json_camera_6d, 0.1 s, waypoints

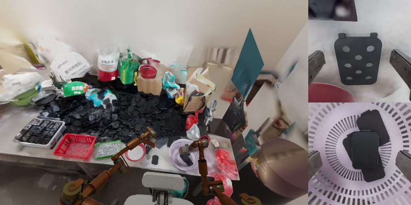R 281 439 1260, -6 51 86, 99 -10 13, 74. L -58 431 1392, -4 74 67, 88 35 -33, 68. Camera 1322, 1 -70 -71
{"right": {"position": [0.281, 0.439, 1.260], "rotation": [-0.152, -0.855, 0.496, 0.987, -0.102, 0.127], "gripper": 0.074}, "left": {"position": [-0.058, 0.431, 1.392], "rotation": [0.476, -0.579, 0.662, 0.878, 0.349, -0.327], "gripper": 0.068}}

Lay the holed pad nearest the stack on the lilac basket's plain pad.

{"right": {"position": [0.281, 0.439, 1.260], "rotation": [-0.156, -0.861, 0.484, 0.986, -0.104, 0.132], "gripper": 0.074}, "left": {"position": [-0.058, 0.434, 1.395], "rotation": [0.470, -0.583, 0.663, 0.882, 0.344, -0.322], "gripper": 0.066}}
